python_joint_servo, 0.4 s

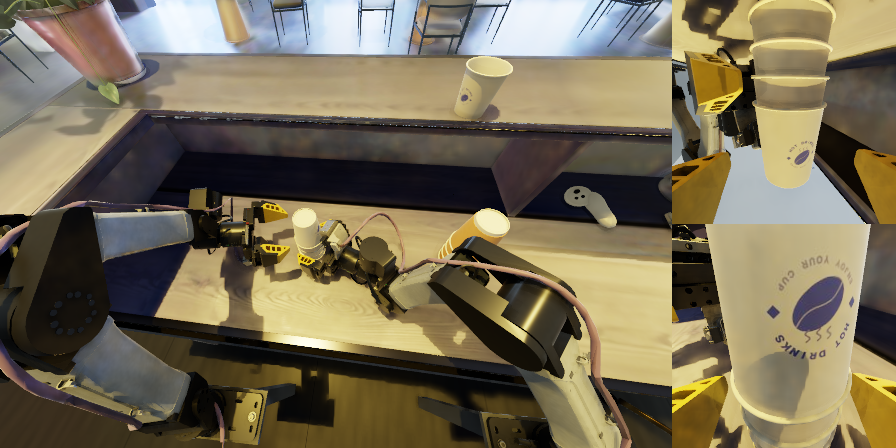R joints 48 140 67 70 -17 -1, 358 151 53, 43 90 -6, 90 -43 -1, 93. L joints 11 108 55 -21 78 -109, 351 212 109, 24 -95 -20, 97 25 -5, 94. Camera 81 50 567, 54 7 -84, 8 -100 -4
right.servo_j([0.830, 2.450, 1.166, 1.218, -0.296, -0.016])
right.gripper.move(0.093)
left.servo_j([0.188, 1.878, 0.961, -0.372, 1.365, -1.905])
left.gripper.move(0.094)

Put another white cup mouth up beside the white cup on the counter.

right.servo_j([0.832, 2.452, 1.170, 1.206, -0.286, -0.015])
right.gripper.move(0.094)
left.servo_j([0.057, 1.986, 1.056, -0.339, 1.410, -1.891])
